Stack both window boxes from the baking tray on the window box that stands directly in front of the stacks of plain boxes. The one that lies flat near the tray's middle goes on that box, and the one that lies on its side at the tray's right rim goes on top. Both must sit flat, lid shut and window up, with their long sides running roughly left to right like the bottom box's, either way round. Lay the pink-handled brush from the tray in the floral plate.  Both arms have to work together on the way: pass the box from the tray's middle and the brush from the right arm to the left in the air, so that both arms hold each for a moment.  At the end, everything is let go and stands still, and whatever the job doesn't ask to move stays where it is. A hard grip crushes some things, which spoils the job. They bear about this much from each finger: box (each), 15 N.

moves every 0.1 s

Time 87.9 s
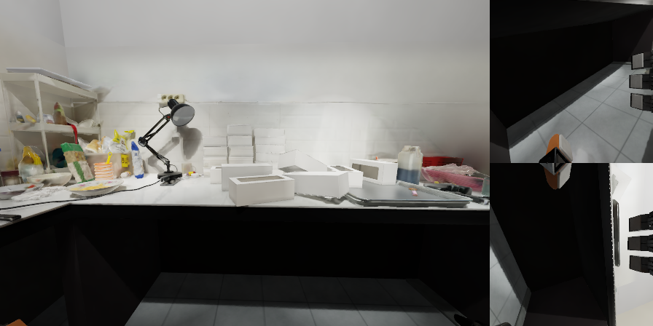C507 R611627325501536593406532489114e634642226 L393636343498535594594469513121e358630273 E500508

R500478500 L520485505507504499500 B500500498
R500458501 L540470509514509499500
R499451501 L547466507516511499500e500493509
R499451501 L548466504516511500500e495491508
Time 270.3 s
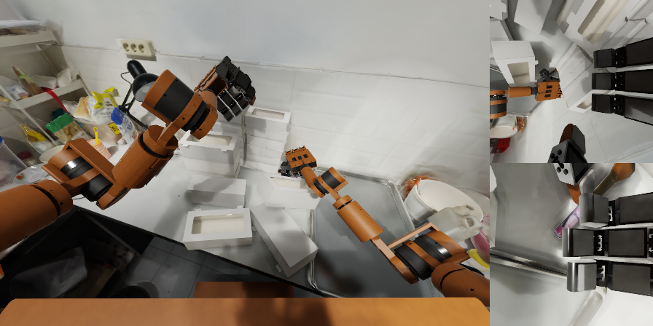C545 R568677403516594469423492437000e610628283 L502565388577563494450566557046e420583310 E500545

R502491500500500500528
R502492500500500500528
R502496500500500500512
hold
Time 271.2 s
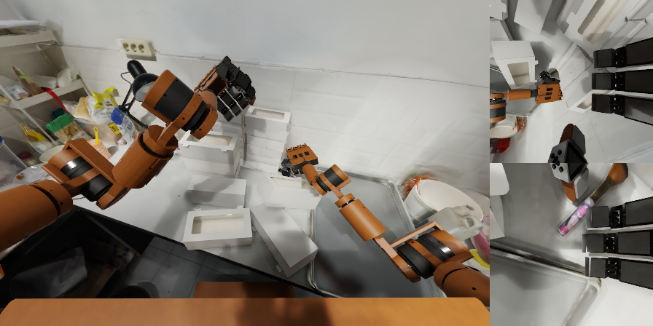C545 R568673404516594469423493437029e611627284 L502565388577563494450566557046e420583310 E500545

R501490500502500499500
R501490500503501498511
R501491500503500496511
R501495500502500497500
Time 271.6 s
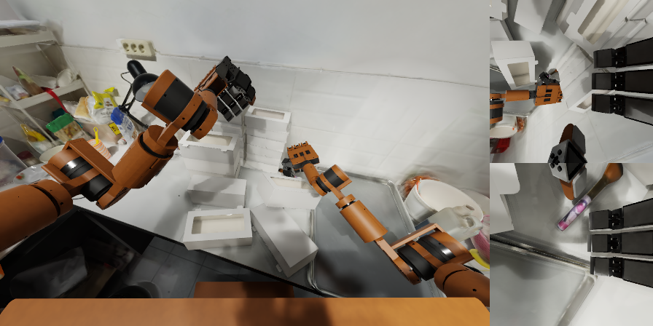C545 R569670403520594473422498437040e611628283 L502565388577563494450566557046e420583310 E500545

hold
R499501500
R500502500
R500502500
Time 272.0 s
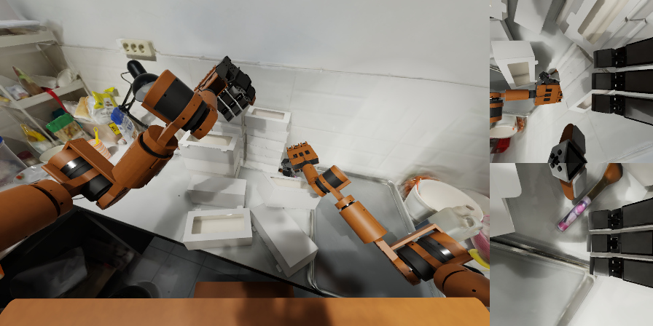C545 R569670403520594473422499437039e611628283 L502565388577563494450566557046e420583310 E500545

R500502500
R500503500
R500503501
R500502501
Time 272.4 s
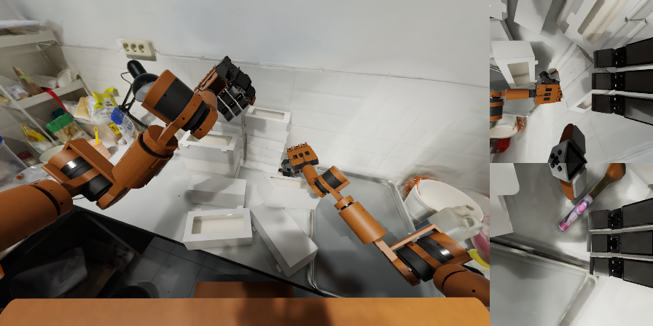C545 R569672403520594473422498437039e610628282 L502565388577563494450566557046e420583310 E500545

R500501500
R500502500
R500502500
R500502500
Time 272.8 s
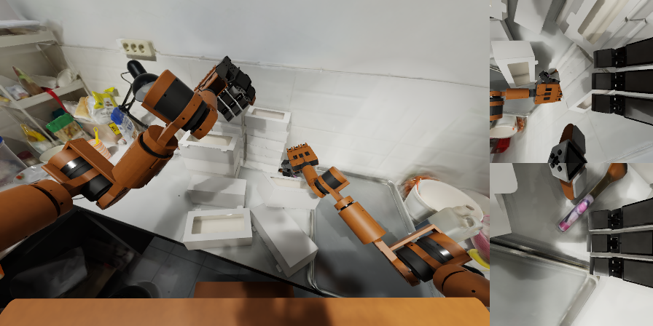C545 R569673403520594473422499437039e610628282 L502565388577563494450566557046e420583310 E500545

R499502500
hold
hold
hold
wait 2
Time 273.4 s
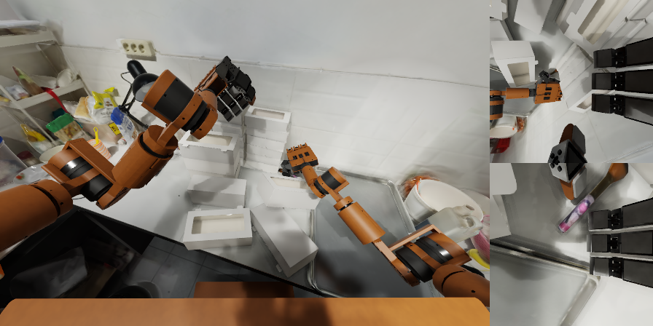C545 R569673403520594473422499437039e610629282 L502565388577563494450566557046e420583310 E500545

R500502500499500501495
R500504501499500501495
R500504501499500501500
R501503500
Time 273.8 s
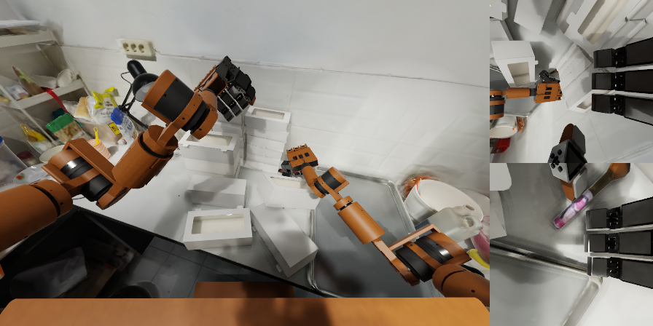C545 R569674403519594471422497438034e610628282 L502565388577563494450566557046e420583310 E500545

R500502500499500501495
R500503500499500501495
R500503500
R500503500499500501500
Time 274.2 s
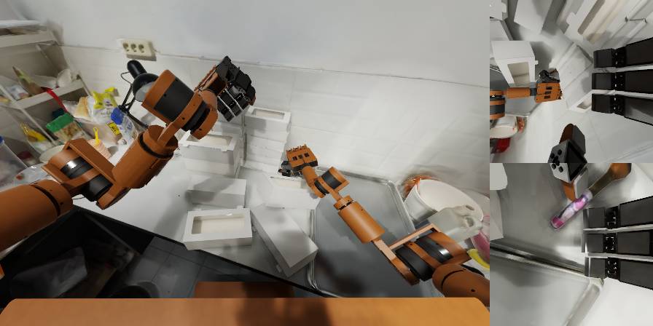C545 R569675403518594470422495437028e610628283 L502565388577563494450566557046e420583310 E500545

R500502500
R500502500
R500502500
R500502500
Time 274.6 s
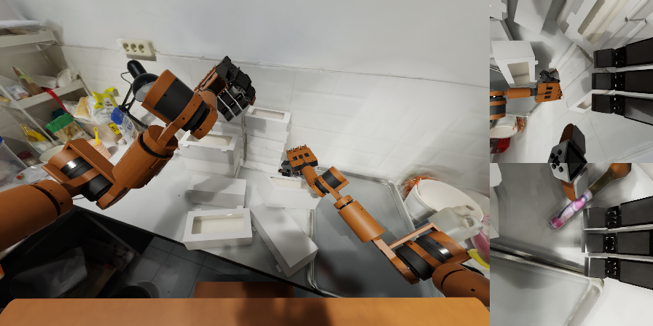C545 R569676404517594470422494437028e610628283 L502565388577563494450566557046e420583310 E500545

R500503500
R500503500
R500502500
R501503499
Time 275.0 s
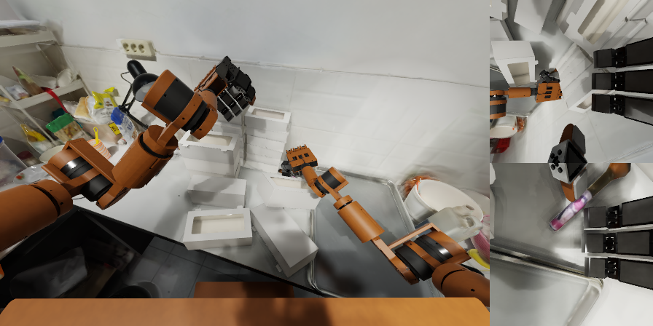C545 R569676404517594471422494437028e610628283 L502565388577563494450566557046e420583310 E500545

R501503499
R500503499
R500504499
R501503499
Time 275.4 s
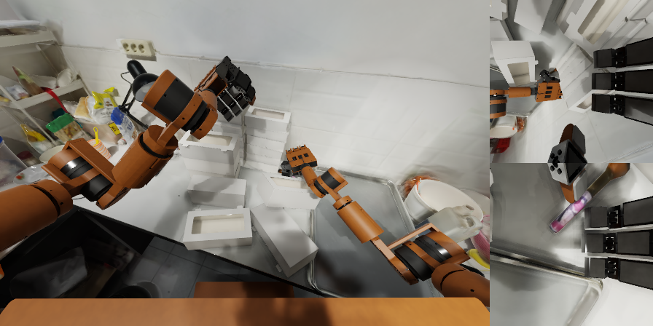C545 R568676404517594471423495437028e609628283 L502565388577563494450566557046e420583310 E500545

R501502499
R501502499
R501502499
hold
R500502499
R501502499
R501502499
R501502499
R501501499500500500491
R500501499500500500491
R501501499500500499495
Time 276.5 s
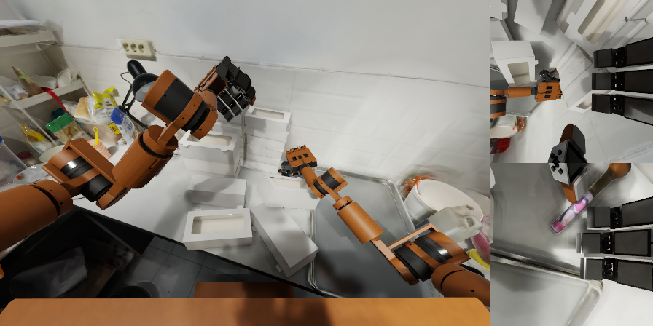C545 R568676404517594471423494437015e609628283 L502565388577563494450566557046e420583310 E500545

R501503498499500499493
R500501498
hold
hold
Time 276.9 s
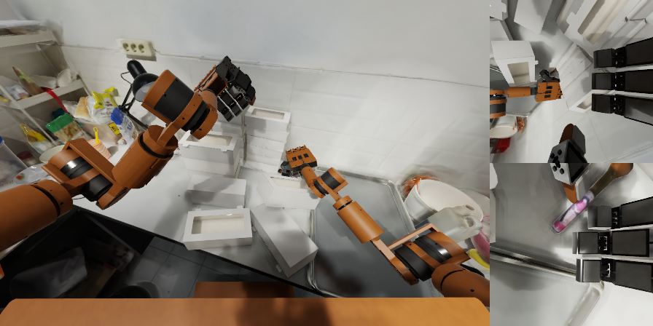C545 R568677404517594471423495437012e610628283 L502565388577563494450566557046e420583310 E500545

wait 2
R500499500
R501497499
R501496499
R502496499
R501497500
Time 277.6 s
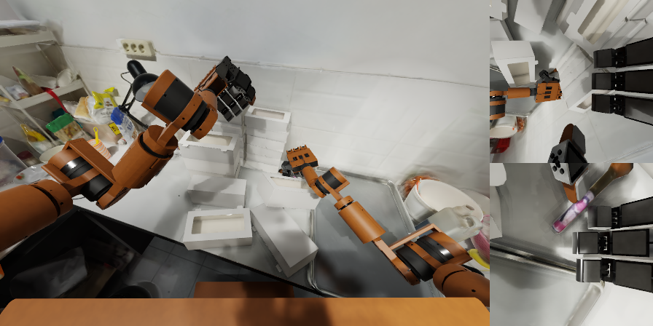C545 R569676403518594470422495437012e610628283 L502565388577563494450566557046e420583310 E500545

hold
hold
hold
R500496500
R501493500
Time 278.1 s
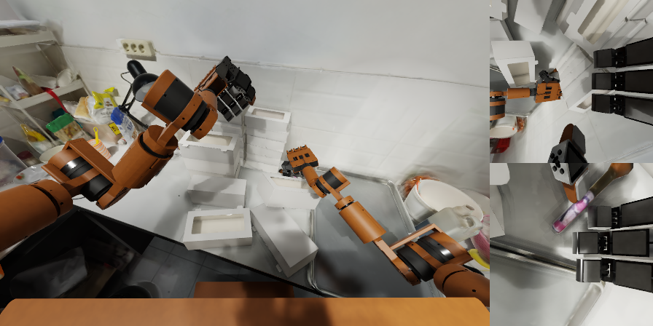C545 R569675403518594470422494437012e611628283 L502565388577563494450566557046e420583310 E500545

R502490500
R502488500
R502484501
R502481502
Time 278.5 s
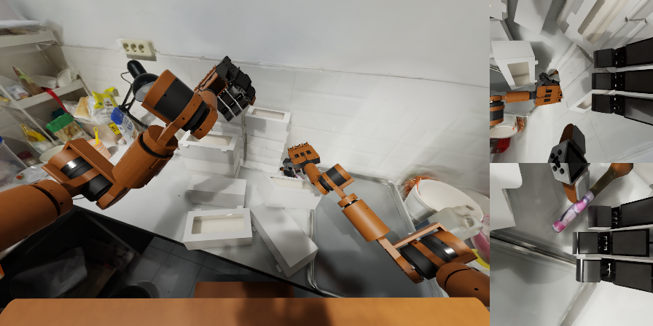C545 R570670403518594470423495437012e613627284 L502565388577563494450566557046e420583310 E500545

R502477501
R501475501
R501472500
R501472499
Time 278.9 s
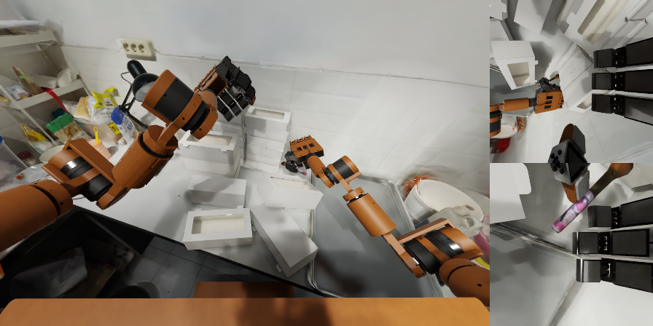C545 R571659403518594470423495437012e616625286 L502565388577563494450566557046e420583310 E500545

R503471497
R505470495
R507471492
R508470489
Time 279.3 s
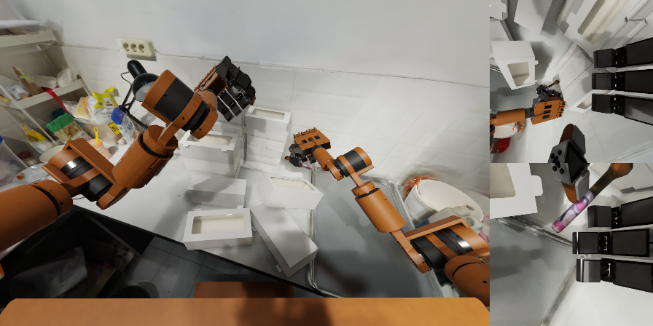C545 R573648401518594470423495437012e619623288 L502565388577563494450566557046e420583310 E500545

R506473488
R506476489
R505482491
R504486494
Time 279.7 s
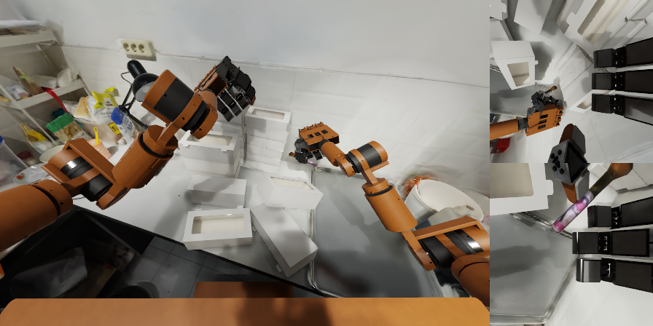C545 R575637396518594470422494437012e622621289 L502565388577563494450566557046e420583310 E500545

R502493497
R501498499
hold
hold
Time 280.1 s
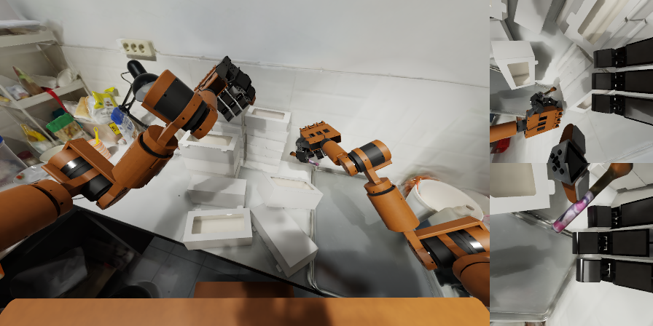C545 R576636395518594470422494437012e623621289 L502565388577563494450566557046e420583310 E500545

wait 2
R497496496501500502500 L500501500499499500500
R494493492502501504500 L500502500
R495494492502501504500 L500502501499499500500e510510494
R496494492502501503500 L499502501499498500500e513512492
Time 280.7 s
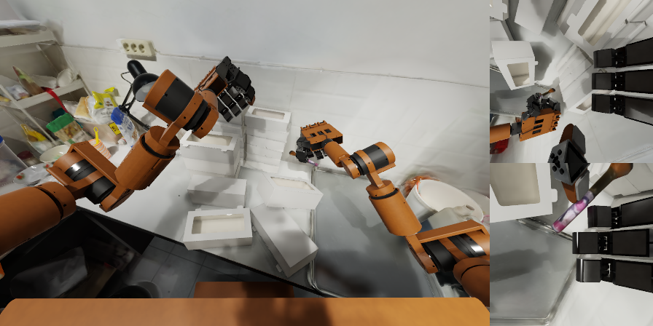C545 R574633393513595472422492437012e623622287 L502565389577563495449566555046e422585309 E500545

R494492491503501504500 L499503500
R493492491503502504500 L500503500500498499500
R495495494502501503500 L500502501
R495494494501501503500 L500502501499499500500
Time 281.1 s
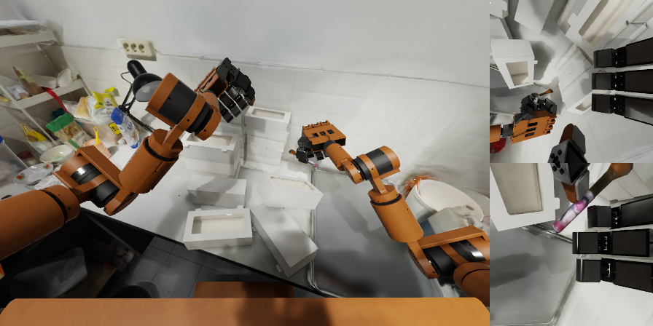C545 R572630389508597475421491439012e622624284 L502566389578563496449567554046e424587308 E500545

R493492493502502504500 L499502501499498500500e509505495
R492492492503502504500 L499502500e510507494
R493493492503501504500 L500503500499498500500
R493492493502501504500 L499503501
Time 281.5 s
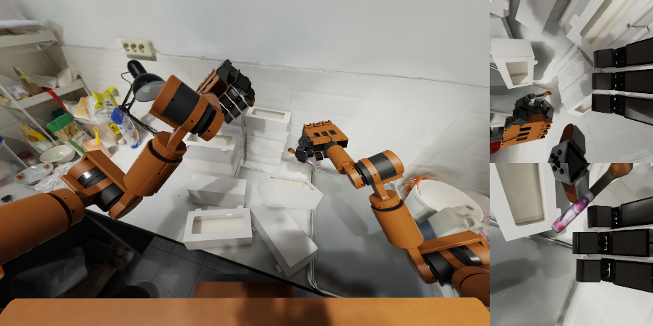C545 R569627386501598479421488440012e621626282 L501567389578563498447567552046e427588306 E500545

R492492493502502504500 L499502501499498500500
R491492493503502504500 L499502501
R491492493503501504500 L500503500499498500500
R494494495502501503500 L500502500
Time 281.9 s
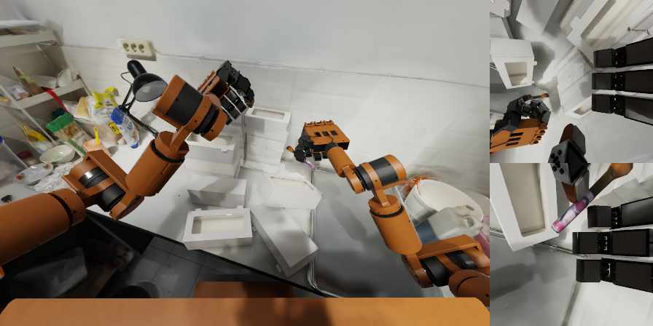C545 R565624383495598483420485441012e618628281 L501568390578563499446568550046e428588306 E500545

R493494496502501503500 L499502500
R491493496502501504500 L499502501499498500500
R489492495503501505500 L499503501e507501497
R490492495503502504500 L499503501499498500500
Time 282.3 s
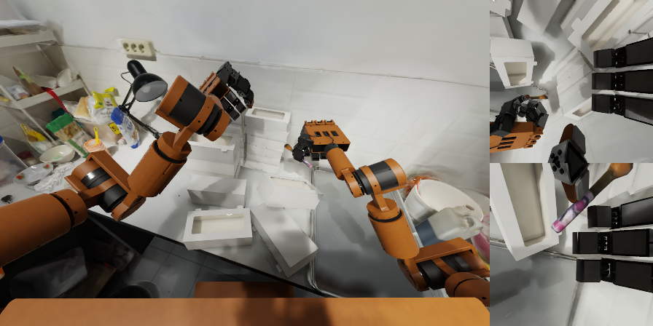C545 R561620382489598486420483442012e615629279 L501569390578563500445568548046e429588305 E500545

R492494496502502503500 L499503501
R492494497502501504500 L500502500499498500500
R489493496502501504500 L499502500
R489493496503501504500 L499503501499498500500
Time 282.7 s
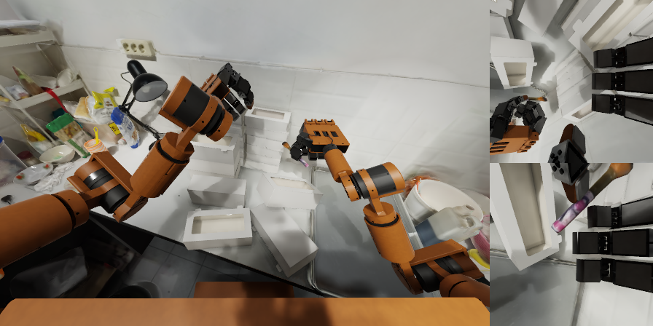C545 R557618380482598490420480443012e611631278 L500570390578563501444569546046e430588305 E500545

R489492497503501504500 L499503501
R490493497502502504500 L499502500499498500500
R489493498502502504500 L499502501
R488493498503501504500 L499503501499498500500
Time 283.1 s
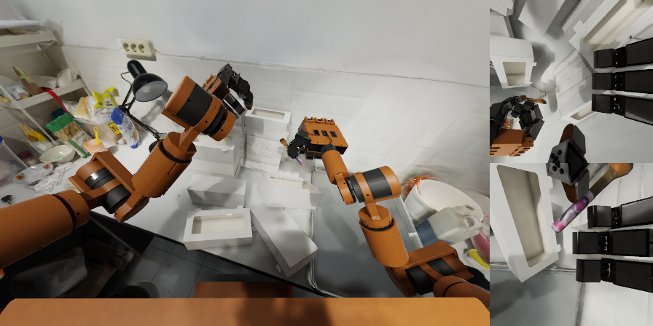C545 R553614379476597494420477444012e607632277 L500571391578563502443569544046e431588304 E500545

R488493498503501504500 L499503501
R488493498502501504500 L500502500499498500500
R488493498502501504500 L499502500
R489494499503502504500 L499502500499498499500
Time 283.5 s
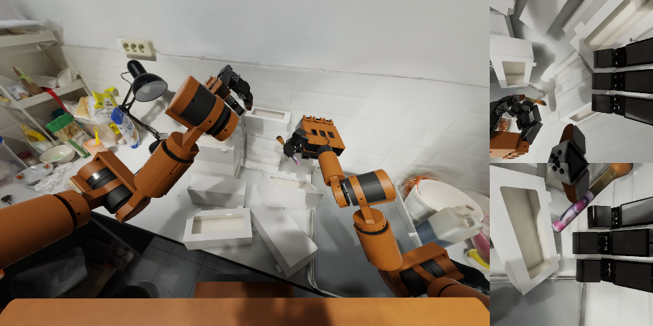C545 R548611378470595498421474445012e602633275 L499571391578563504442570542046e432588304 E500545

R488494500503502504500 L499503501
R487494500502501504500 L500503501499498500500
R487493500502501504500 L500503501
R487493500503501504500 L500502500499498500500
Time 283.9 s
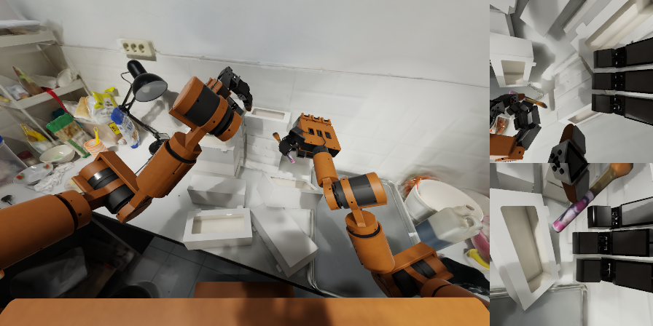C545 R542608378464593502421471445012e597633274 L499573391578563505441570540046e433587304 E500545

R493496500
R493497501501501502500e489501496 L499501500
R489495502502501503500e485501496 L499502501
R488494501502501504500 L499503501500498500500
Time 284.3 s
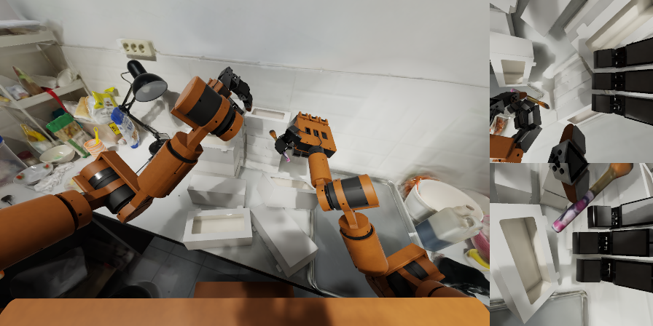C545 R538606378460591505422469445012e592634273 L499573391578562506441571539046e434587304 E500545

R488494501502502504500 L499503500
R487494502502502504500 L499502500499498500500
R487495502502501503500 L500502501
R487495502503501503500 L500502501499498500500
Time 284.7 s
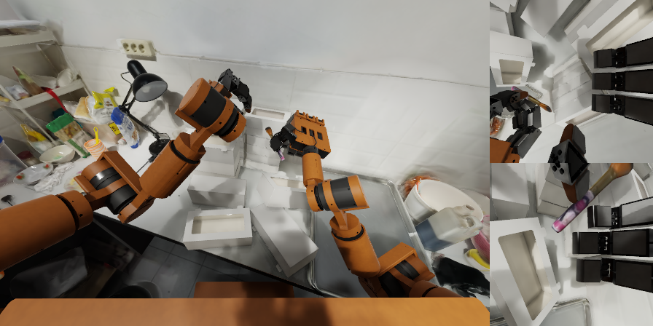C545 R533605379455589509423466446012e587633272 L499574392578563507440571537046e435587303 E500545

R487495502503501503500 L499502500
R488495502502501503500 L499502500
R489495502501501503500e496496507 L499502501499499500500
R490495503502501503500e499496509
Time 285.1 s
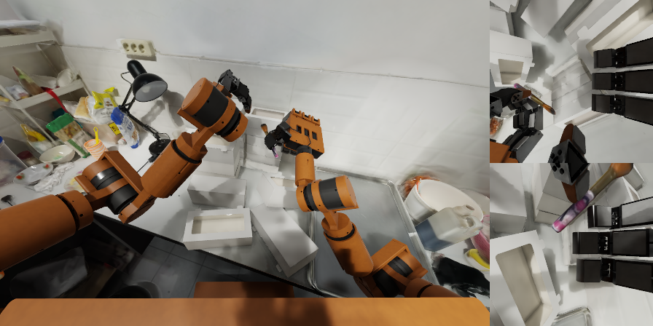C545 R528602380451586512424464446012e584632273 L498575392577563508439571535046e436587303 E500545

R492496503502501502500 L500502500499498500500
R493497502501501502500
R493497502 L499501500
R493497502501501501500
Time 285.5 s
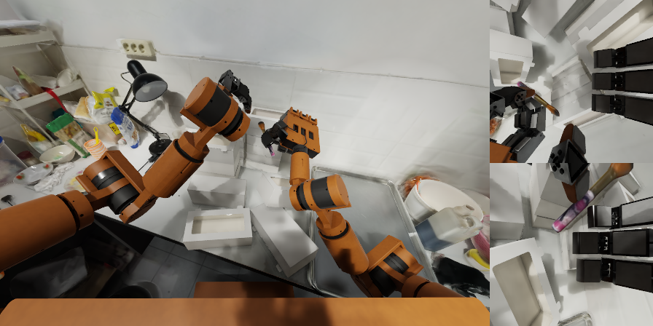C545 R525601381449585514424463446012e582631275 L499575392577563508439571534046e437586303 E500545

R494497502502501502500e503496508 L500501500
R495498501e505496510 L500501500499499500500
R497499502 L500501500
R496498502501500501500
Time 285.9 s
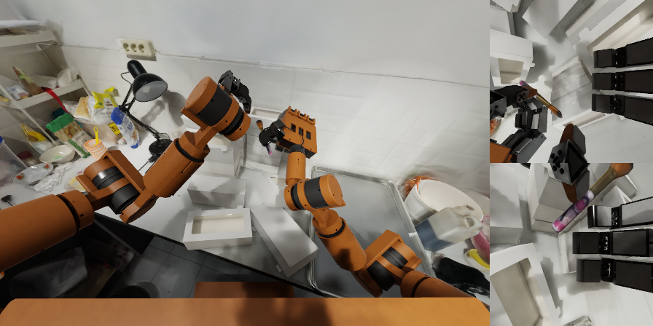C545 R523600382447583516425462446012e583630277 L498576392577563509438572533046e437586303 E500545

R496498501 L499501500
R496499501
R497499501500501501500e503496509 L500501500500499500500
R497499501e505496510 L500501501
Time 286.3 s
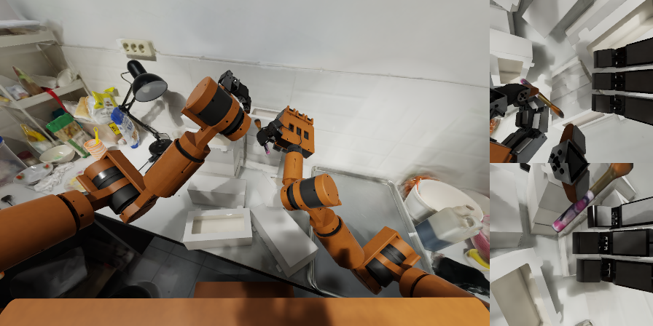C545 R521599382446582517425462446012e582629279 L498576392577563509438572532046e437586303 E500545

R498498501501500501500 Le498496502
R498498501 Le498496503
R498499501 L500501500
R498500501
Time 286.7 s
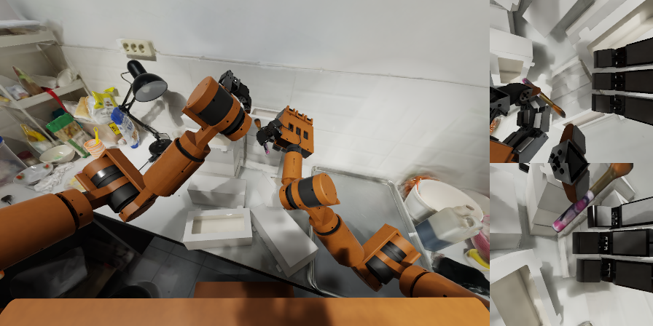C545 R520599382445582517425461446012e583628280 L498576392578563509438572533046e437585303 E500545

R498499501500501501500
R498499500e504496508 L499500500500499500500
R497499500e507496510 L500501500
R498499501501500500500
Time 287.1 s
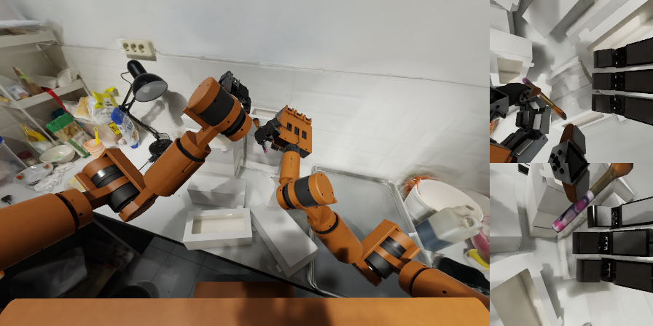C545 R519599382444581518425461446012e583627282 L498576392577563510438572532046e437585303 E500545

R498499501
R498500501
R499499501500500501500
hold
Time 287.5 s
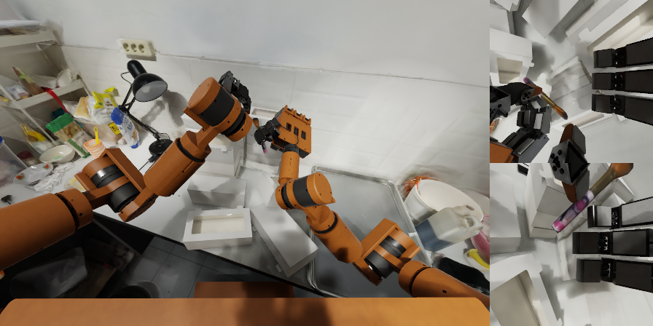C545 R519599383444581518425461446012e583627283 L498576392577563510438572532046e437585303 E500545

Re504497506
Re504497506
hold
hold
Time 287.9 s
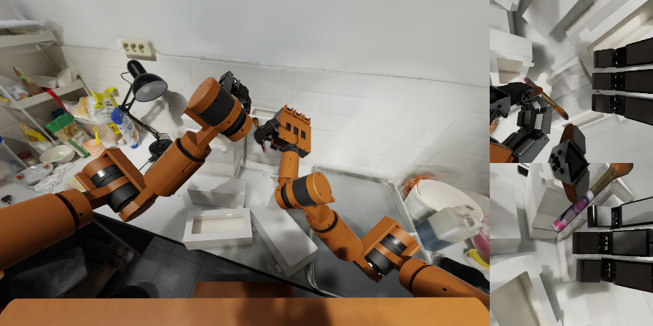C545 R518598383444581518426460446012e583626284 L498576392577563510438572532046e437585303 E500545

hold
R494496497500502499500
R489491495499503497500
R486489496
R485487497
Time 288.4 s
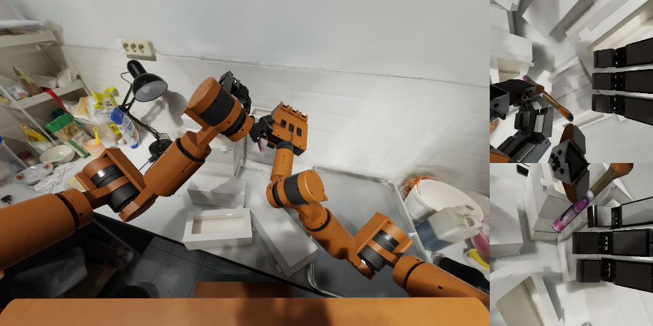C545 R514595381446582519423462448012e578623285 L498576392577563510438572532046e437585303 E500545

R487489498e492489511
R487490499e494488512
R489491499
R489491498
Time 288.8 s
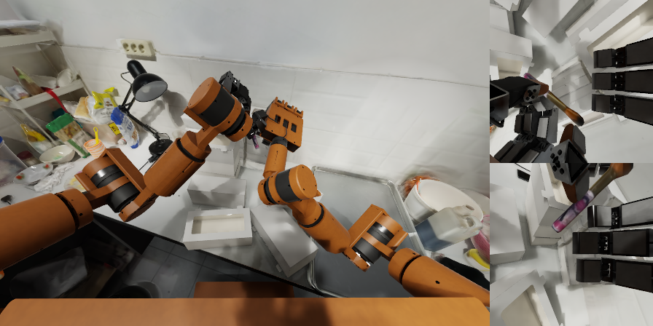C545 R509591381446582519423462448012e574619288 L498576392577563510438572532046e437585303 E500545

R490492499
R490492499
R495495499
R498498499
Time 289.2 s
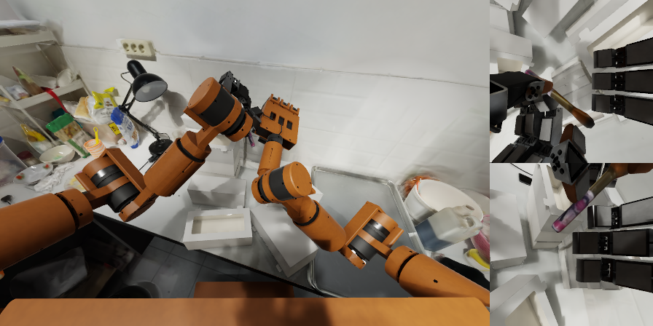C545 R506589380446582519423462448012e571617289 L498576392577563510438572532046e437585303 E500545

hold
hold
L499500500499499500485
L498500499499499500485
L498499498
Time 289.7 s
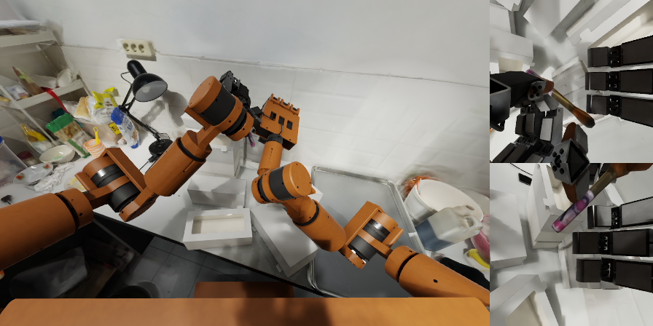C545 R506589380446582519423462448012e571617289 L498576392578562510438572531031e437585303 E500545

L497500499
hold
hold
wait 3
L499500500500500500494
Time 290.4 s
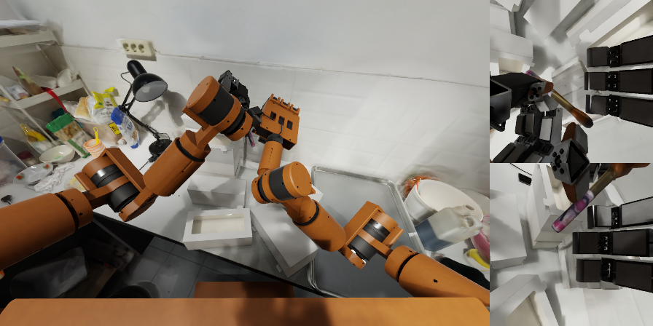C545 R506589380446582519423462448012e571617289 L497576392578562510438572531027e437585303 E500545

L499500501500500500494
L499500502
L499500502
hold
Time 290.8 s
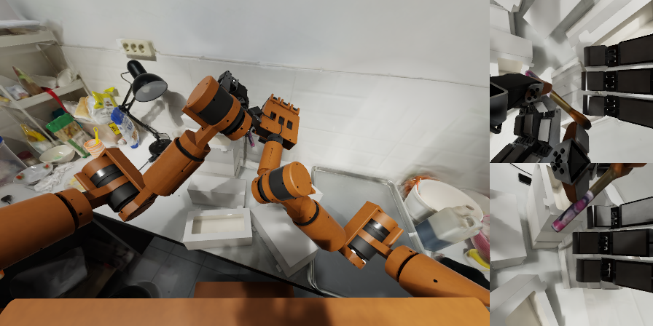C545 R506589380446582519423462448012e571617289 L497576392577562510438572531024e437585303 E500545

hold
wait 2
L500500500500500500494
L499501500500500500494
hold
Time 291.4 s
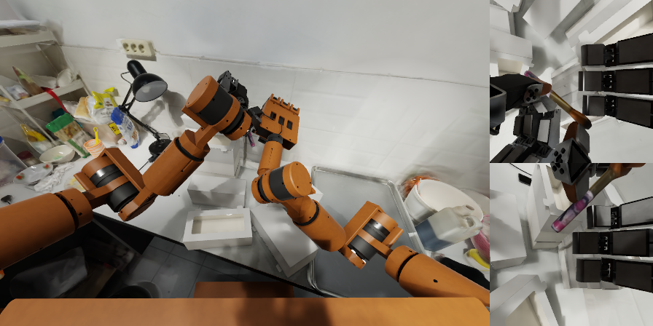C545 R506589380446582519423462448012e571617289 L497576392577562510438572531018e436585303 E500545

hold
hold
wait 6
L501500500500500500494
L500500500500500500494
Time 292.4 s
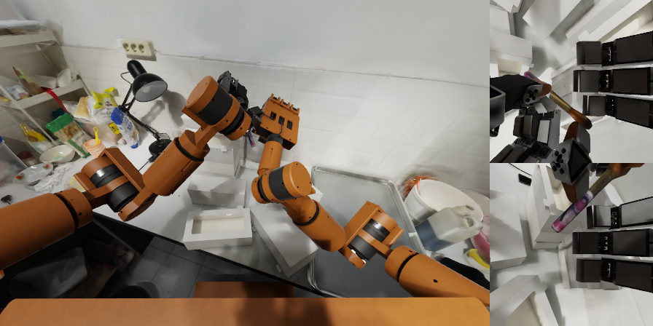C545 R506589380446582519423462448012e571617289 L497576392577563510438572531011e436585303 E500545

hold
hold
hold
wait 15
R500500500500500500508
